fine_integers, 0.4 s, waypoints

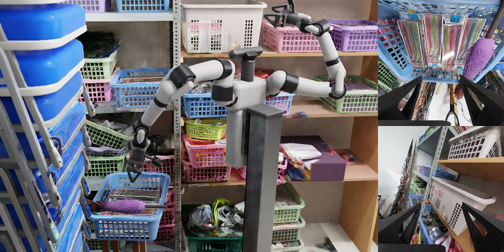R 103 -193 915, 88 43 20, 36 -88 31, 89. L 173 518 241, 15 15 -98, -82 57 -4, 82. Base. Camera -1288 1222 1061, 77 -53 -34, -57 -82 0
10334,-19280,91502,-17858,-7317,-23528,8923,17280,51837,24070,-13660,25934,911,8226,0,0,0

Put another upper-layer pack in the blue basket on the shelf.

10332,-19280,91489,-17881,-7296,-23534,8922,15348,53335,20021,-13651,26084,1216,8416,0,0,3
